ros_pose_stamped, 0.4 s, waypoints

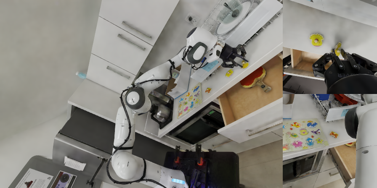R 659 -383 16, 0 0 -100, 49 -87 0, 32. Camera -26 -774 567, 49 86 -16, 31 -34 -89
pose: {position: {x: 0.6590, y: -0.3830, z: 0.0160}, orientation: {x: 0.967, y: 0.254, z: 0.000, w: 0.001}}
gripper: {position: 0.0316}

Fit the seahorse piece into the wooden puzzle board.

pose: {position: {x: 0.6570, y: -0.3814, z: 0.0141}, orientation: {x: 0.967, y: 0.256, z: -0.002, w: -0.001}}
gripper: {position: 0.0288}
